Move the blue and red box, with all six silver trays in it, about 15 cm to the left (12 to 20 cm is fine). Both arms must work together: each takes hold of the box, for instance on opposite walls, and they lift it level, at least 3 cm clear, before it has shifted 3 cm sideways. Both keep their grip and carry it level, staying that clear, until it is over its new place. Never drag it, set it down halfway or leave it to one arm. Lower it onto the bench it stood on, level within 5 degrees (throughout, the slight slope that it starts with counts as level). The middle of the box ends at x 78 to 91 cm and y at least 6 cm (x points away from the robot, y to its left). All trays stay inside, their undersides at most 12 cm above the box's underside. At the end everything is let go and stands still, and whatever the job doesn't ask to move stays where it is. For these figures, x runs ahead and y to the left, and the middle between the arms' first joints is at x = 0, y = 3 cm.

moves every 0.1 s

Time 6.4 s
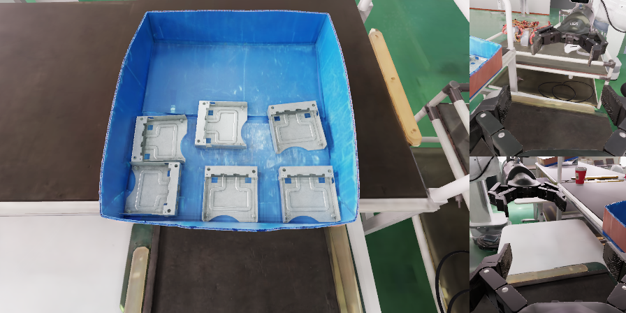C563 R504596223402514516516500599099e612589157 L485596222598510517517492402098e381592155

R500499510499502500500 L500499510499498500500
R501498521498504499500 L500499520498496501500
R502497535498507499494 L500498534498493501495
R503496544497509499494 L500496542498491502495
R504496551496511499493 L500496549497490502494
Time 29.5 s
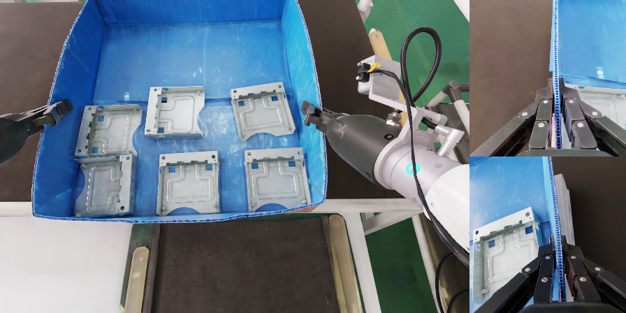C563 R536601330479556580594533502006e580559202 L416603330509556582597477504006e401560195

R470505499 L467501500
R469508499 L465502501
R471509498 L467503501
R483520498 L479512501
R494527499 L490518502501499501496
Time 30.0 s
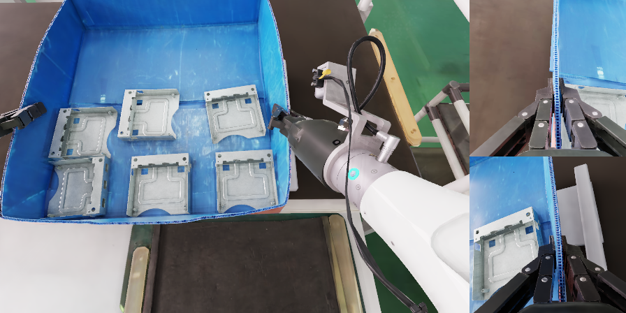C563 R523605330478556580594533503006e574561204 L403606330509556583597477505006e399560193

R499525498499500499494 L496518501
R501522498 L498514501
R502519499e505505498 L499510502
R503519499499500500495e505503498 L500511501
R504516499 L501509502
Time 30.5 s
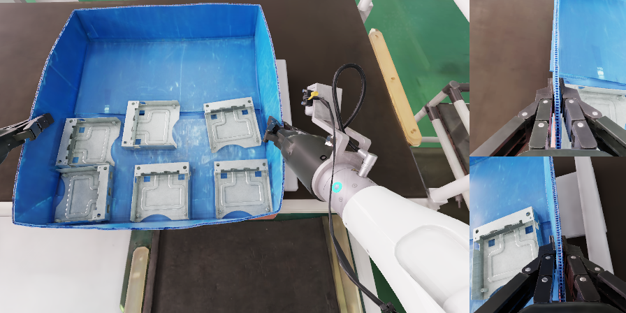C563 R522614330477556580594534503006e575565203 L402613329508556582597478505006e398565192

R504513499 L501506503501500501495
R504513498 L501506502
R505512498 L502505502
R504512499 L501505502
R504511499 L501504502
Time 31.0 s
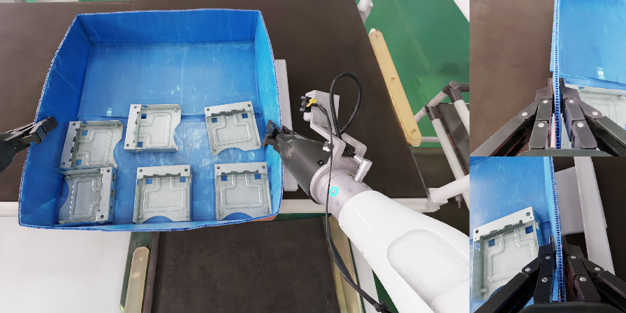C563 R522618330477556580594534503006e575568203 L402616330507556582598479506006e398566192

R504511499 L501505502
R504509498 L501503502
R504507498 L501500502
R504505499 L501499502
R504505499 L501499502
R504505499 L501499502
R504505498 L501499502
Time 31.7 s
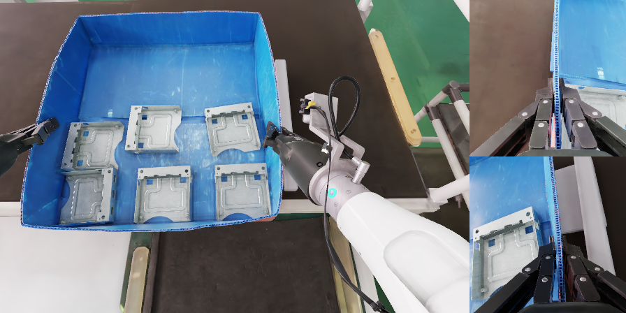C563 R522619330477555580594534503006e575569203 L403617330507556583598479505006e398567192

R504505498
R503505498
R503505498
R503505498
R503505498
R503505498
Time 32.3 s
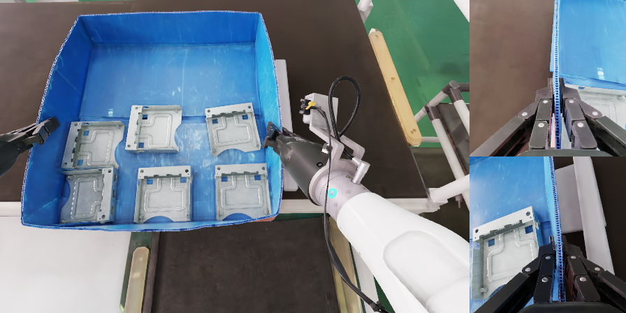C563 R523619330477556580594534503006e575569203 L403617330507556583598479505006e398567192

R503504499
R502504499
R502504499
R502503499
R502503499
R502503499
R502503499
R502503499
R502503499
R502503499
R502503499
R502503499499500500539 L499500500500500500540
R502503499499500500539 L499500500500500500540
R500496495499500501540 L502496494499500500540
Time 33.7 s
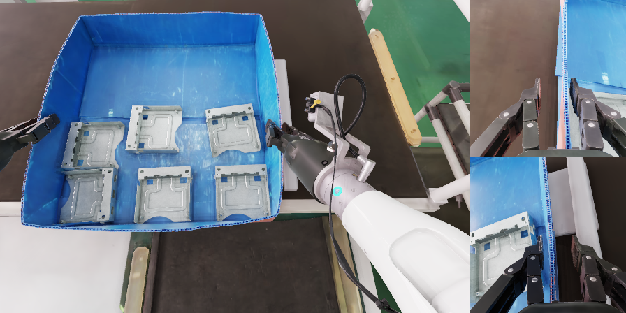C563 R525618330478556580594533502038e576567202 L400616330506555584598480507040e397567191

R495491490499499501532 L508490491499501499531
R497477485499499500527 L507477486499502500525
R498470481499499500516 L504468481498502500515
R498468482499499501507 L504465481499502500507
R499475482 L504468483
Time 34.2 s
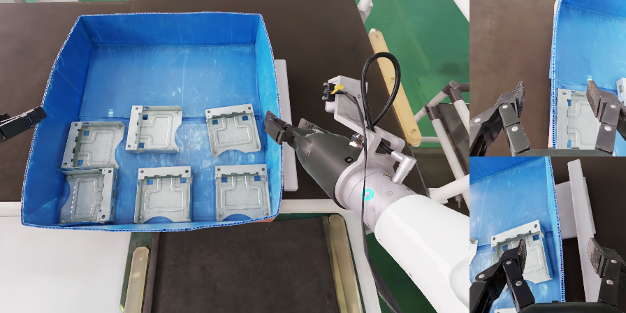C563 R527603324478555580594534502070e580561201 L401602324507555583598479506071e393562188

R497489487 L504485489
R495501493 L505497495
R494509495 L508505496
R493508496 L509505497
R493508496 L508506497
R493508496 L508506497
R493508496 L508505497
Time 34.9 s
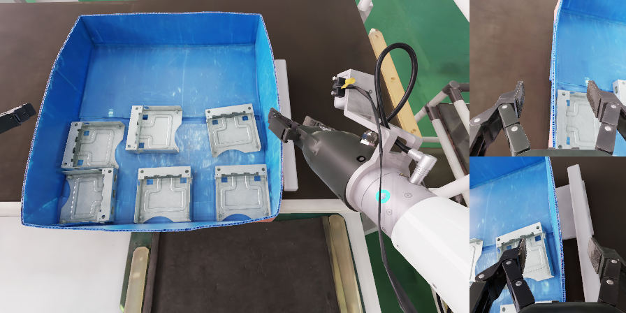C563 R527600323478555580594534502070e582559201 L400598323506554584598480506071e391560187

R493508495 L508505497
R495506497 L509505497
R497503498 L509505497
R497502498 L509505497
R497502498 L509505497
R498502498 L509505497
R498502498 L509505497
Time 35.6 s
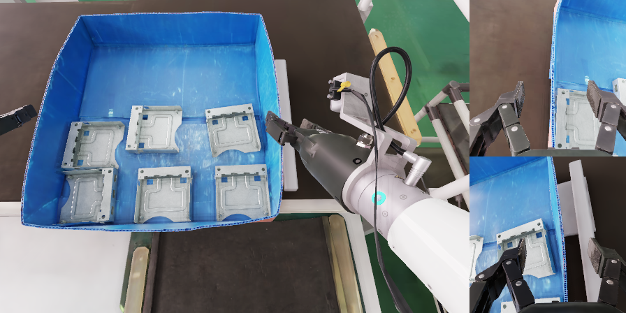C563 R526601322478556580594534502070e581559201 L400598322507555583598480506071e391560187

R497502498 L507503498
R498502498 L504502499
R498502498 L502502499
R498502499 L502502499
R498502499 L502502500
R498502498 L501502499
R497502498 L501502499
R497502498 L501502499
R498502499 L501502499
R498502499 L501502499
R498502499 L500502499
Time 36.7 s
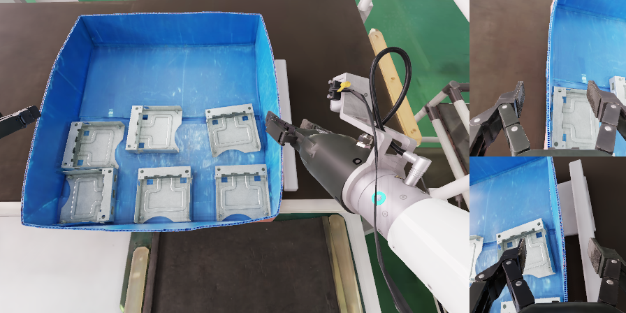C563 R526601322478556580594534502070e581559201 L402599322508555583598479505071e391560188

R498502498
R497502498
R498502499
R498502499
R498502499
